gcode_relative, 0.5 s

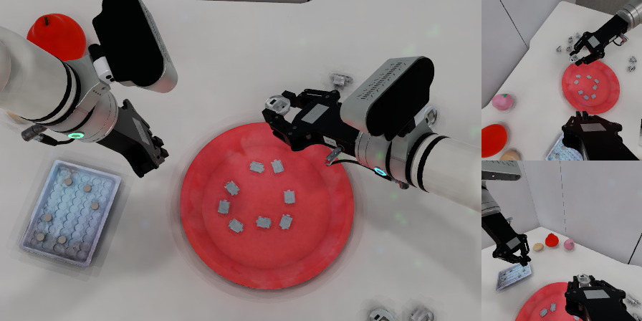R 433 -9 130, 53 65 -54, 73 -67 -9, 31. L 368 143 148, 15 -29 -94, -90 -44 0, 9. Camera 109 38 780, 36 1 -93, 2 -100 0

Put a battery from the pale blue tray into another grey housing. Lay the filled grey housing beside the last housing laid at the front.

T1 G91 G1 X-20.0 Y22.8 Z20.5 A6.6 B-9.2 C8.7 S18.4
T2 G91 G1 X7.2 Y-38.6 Z24.8 A-1.4 B-0.6 C-0.9 S0.0
